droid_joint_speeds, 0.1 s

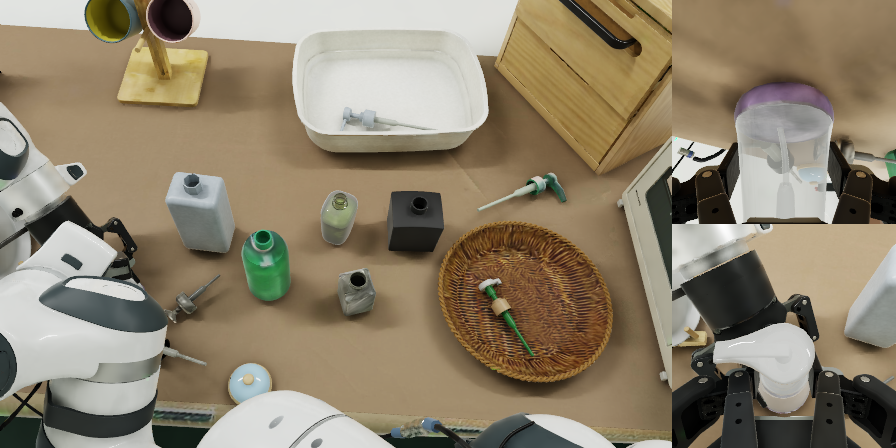R joints 103 37 -42 -87 -16 138 70, 341 327 147, 65 15 -75, 24 -97 1, 41. L joints -7 0 12 -138 -27 100 -26, 338 324 42, -47 -51 -72, 74 -67 0, 69. Camera -3 1 851, 52 -1 -86, 4 -100 4

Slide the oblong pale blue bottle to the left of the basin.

[0.00, -0.02, 0.00, 0.01, 0.00, -0.03, -0.01, 0.28, 0.00, 0.00, 0.00, 0.00, 0.00, 0.00, 0.00, 0.66]
